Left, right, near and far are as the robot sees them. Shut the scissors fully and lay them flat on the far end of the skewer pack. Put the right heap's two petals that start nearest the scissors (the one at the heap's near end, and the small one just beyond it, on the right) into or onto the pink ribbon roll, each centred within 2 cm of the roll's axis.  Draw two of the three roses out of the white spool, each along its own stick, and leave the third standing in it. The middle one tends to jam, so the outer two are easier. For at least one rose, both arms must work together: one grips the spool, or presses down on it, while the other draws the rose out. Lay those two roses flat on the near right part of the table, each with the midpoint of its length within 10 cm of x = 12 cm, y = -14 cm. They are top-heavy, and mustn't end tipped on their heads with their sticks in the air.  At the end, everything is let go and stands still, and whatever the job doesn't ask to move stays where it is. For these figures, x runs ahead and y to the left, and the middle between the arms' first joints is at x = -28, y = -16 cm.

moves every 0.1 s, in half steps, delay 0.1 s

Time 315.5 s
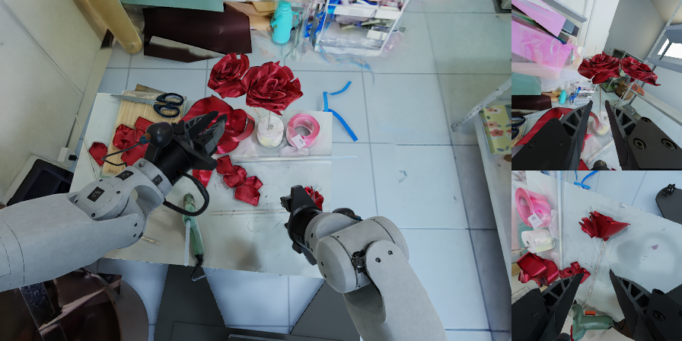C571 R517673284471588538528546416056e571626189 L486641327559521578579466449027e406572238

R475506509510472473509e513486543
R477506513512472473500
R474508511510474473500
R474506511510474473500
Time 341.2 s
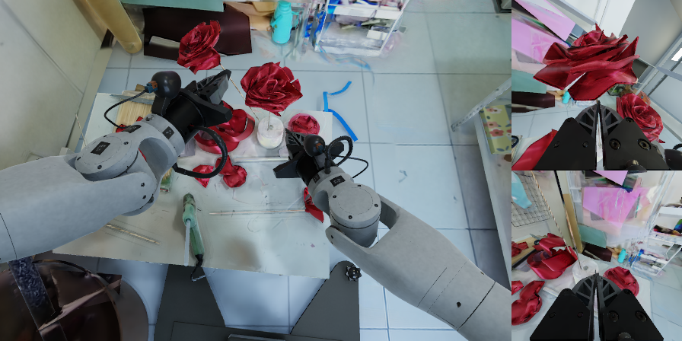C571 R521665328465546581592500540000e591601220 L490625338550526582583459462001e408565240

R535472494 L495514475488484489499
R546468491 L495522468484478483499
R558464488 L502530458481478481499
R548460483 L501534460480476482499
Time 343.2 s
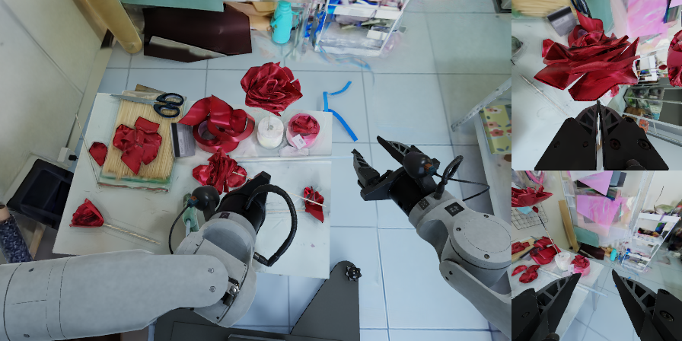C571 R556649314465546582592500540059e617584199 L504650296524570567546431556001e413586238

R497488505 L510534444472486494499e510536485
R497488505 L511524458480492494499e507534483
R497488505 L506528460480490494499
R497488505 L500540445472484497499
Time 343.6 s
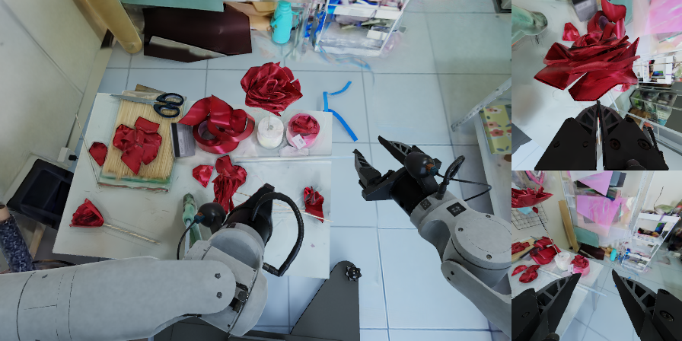C571 R557649314465546582592500540059e617584199 L506655287523579558538438569001e415592236

R497490505 L503528461481490497499
R496494503 L500534462481488497499
R497496501 L494546452474482497499
L497540460479488498499
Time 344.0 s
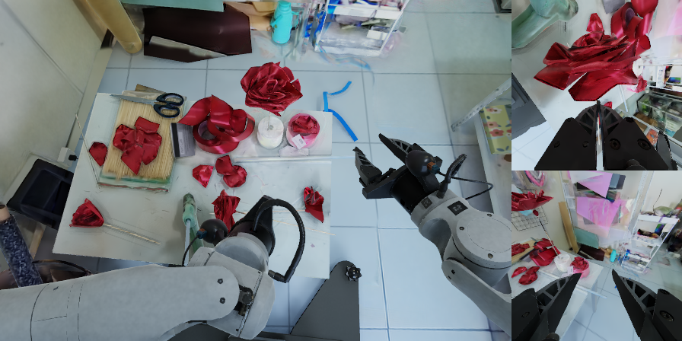C571 R556648314464545582592500540059e617584199 L507661279520586547530449580001e417599231

L493548467479486498499
L489558462476482498499
L491546470482488499499
L492546477485490499499
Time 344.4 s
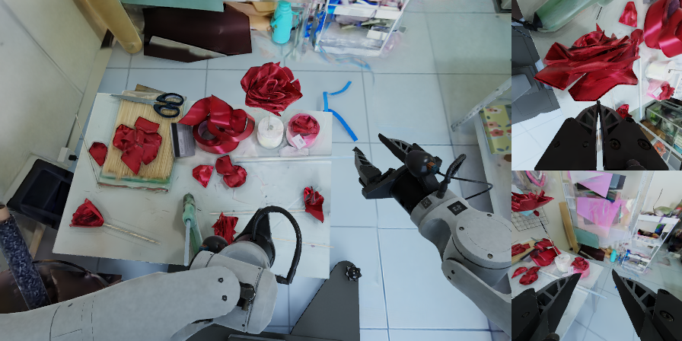C571 R556648314464545582592500540059e617584199 L507669271519592536521461590001e420608223

L491554484485488499499e517536459
L491556486488490501499e519538456
L493548487491494500499
L494528494496498500519
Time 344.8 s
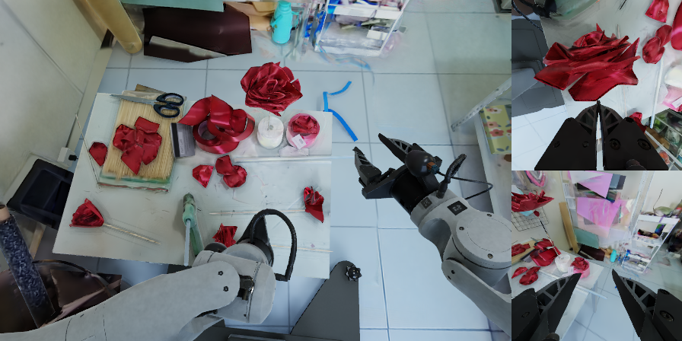C571 R556648314464545582592500540059e617584199 L506677269519594530515467593001e422613217

L492514498499498502519
L494508499499498502513
L494508499
L494508499
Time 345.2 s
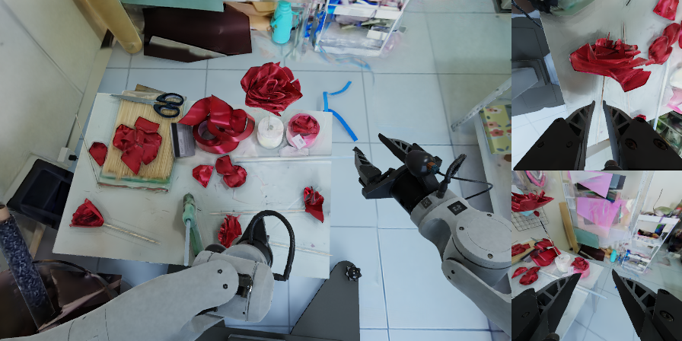C571 R556648314464545582592500540059e617584199 L506679268519594529515468594018e423614216

L494508499
L494506499
L494488494
L491470491
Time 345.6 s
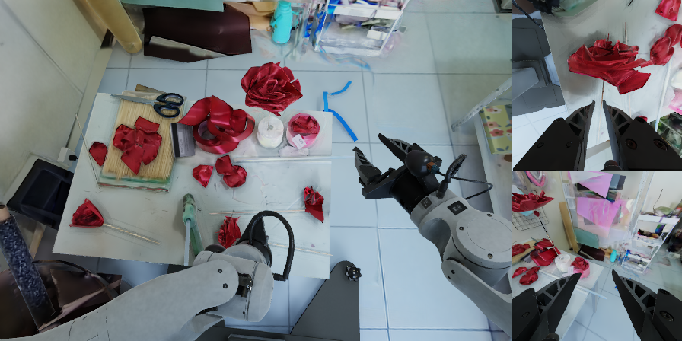C571 R556648314464545582592500540059e617584199 L505679268518594528514469594019e422614216

L494454490502502501526e492498494
L496454491503502499526e495502488
L502462488500500496515
L498470490
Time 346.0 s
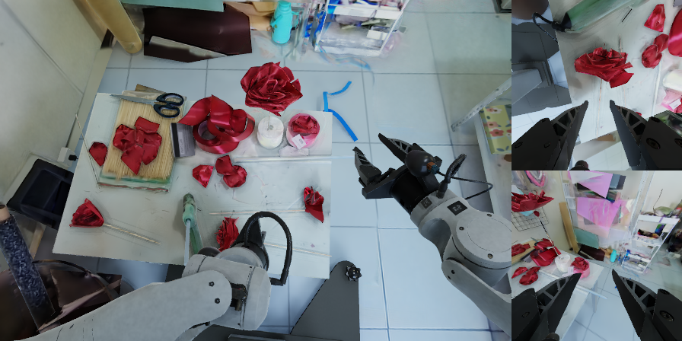C571 R556648314464545582592500540059e617584199 L504672266517594528514469594043e421614215

L498474495
L499476497
L499480497e501504494
L500482496e504506493
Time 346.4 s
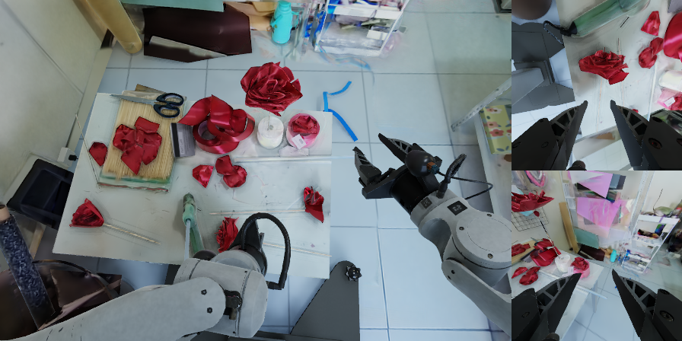C571 R556648314464545582592500540059e617584199 L502668265517594528514469594044e419613215

L504484493
L503484495
L501484498
L501484498
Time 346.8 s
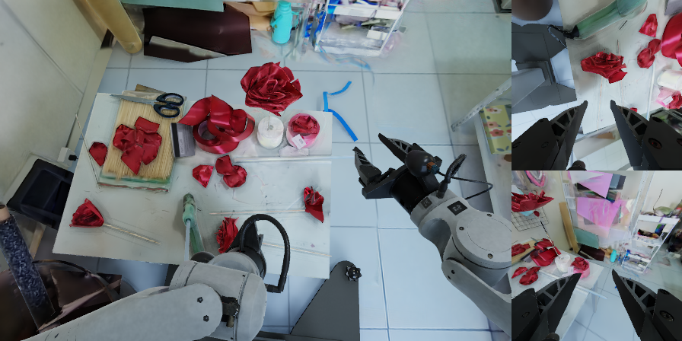C571 R556648314464545582592500540059e617584199 L502666264517594528514470594044e419613215

L503488499
L503492499e505504496
L503494499
L506496497
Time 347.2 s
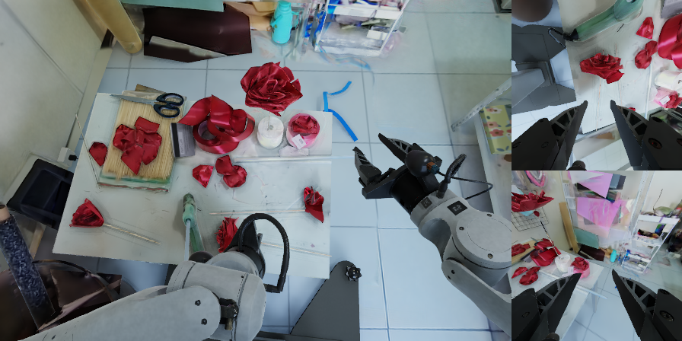C571 R556648314464545582592500540059e617584199 L502665264517594529514469594044e419613215

L505496498
L503494499
L503496499
hold
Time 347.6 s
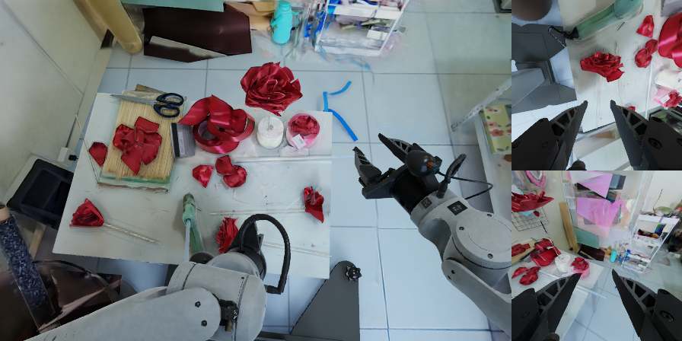C571 R556648314464545582592500540059e617584199 L502665264518594529514469594044e419613214

hold
hold
hold
hold
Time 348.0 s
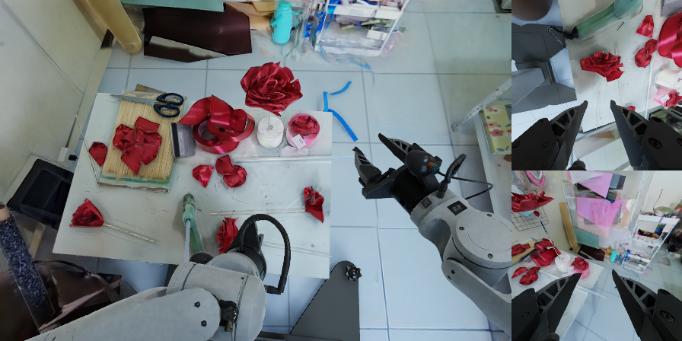C571 R556648315464545582592500540059e617584199 L502665264518594529514469594044e419613214

hold
hold
hold
hold
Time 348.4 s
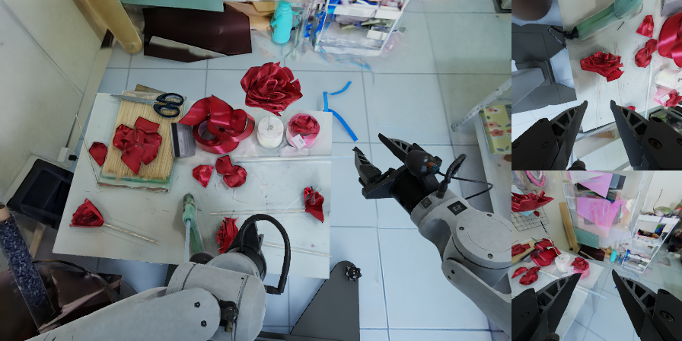C571 R556648315464545582592500540059e617584199 L502665264518594529514469594044e419613214

hold
hold
hold
hold
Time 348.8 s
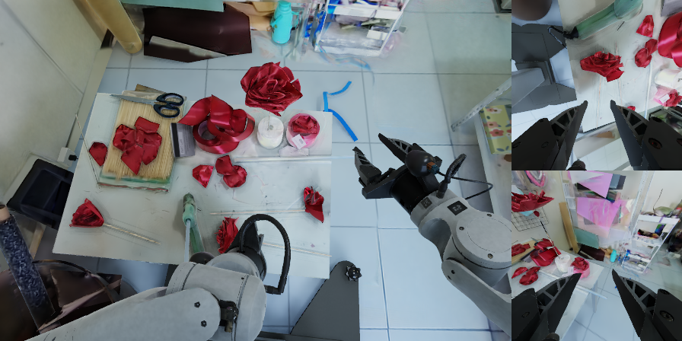C571 R556648315464545582592500540059e617584199 L502665264518594529514469594044e419613214

done
